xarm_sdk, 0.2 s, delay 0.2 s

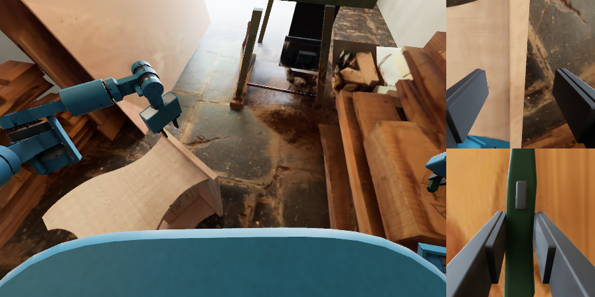R 358 -743 661, 27 -29 -92, -74 -68 0, 21. L 608 215 656, 13 -3 -99, 73 -67 11, 54. Base. Camera 65 -1 1262, 59 0 -81, -2 -100 -1
right.set_servo_cartesian([357.7, -742.5, 661.1, 180.0, -23.3, -47.5])
right.set_gripper_position(244)
left.set_servo_cartesian([607.9, 214.8, 656.5, 173.5, -3.9, 47.8])
left.set_gripper_position(639)
base.move(0.0, 0.0, 0.0)

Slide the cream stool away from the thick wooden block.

right.set_servo_cartesian([357.8, -742.0, 657.2, 180.0, -23.3, -47.4])
right.set_gripper_position(0)
left.set_servo_cartesian([607.8, 214.5, 656.4, 173.4, -3.9, 47.7])
left.set_gripper_position(638)
